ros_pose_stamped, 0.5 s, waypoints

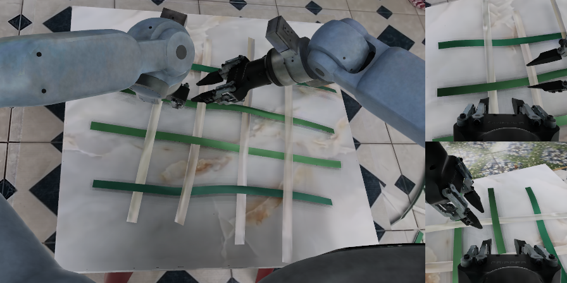R 573 20 51, 21 65 -73, 94 -33 -3, 40. L 550 89 46, 35 -15 -93, -35 -94 2, 40. Camera -2 207 862, 48 -21 -85, -10 -98 19
right_pose: {position: {x: 0.5731, y: 0.0202, z: 0.0505}, orientation: {x: -0.761, y: -0.534, z: -0.293, w: 0.222}}
right_gripper: {position: 0.0395}
left_pose: {position: {x: 0.5498, y: 0.0892, z: 0.0460}, orientation: {x: 0.966, y: -0.171, z: 0.188, w: 0.043}}
left_gripper: {position: 0.0399}

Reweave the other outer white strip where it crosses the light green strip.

right_pose: {position: {x: 0.4965, y: -0.0435, z: 0.0689}, orientation: {x: -0.909, y: -0.293, z: -0.264, w: 0.137}}
right_gripper: {position: 0.0404}
left_pose: {position: {x: 0.5192, y: 0.0271, z: 0.0645}, orientation: {x: 0.898, y: -0.372, z: 0.203, w: 0.119}}
left_gripper: {position: 0.0401}
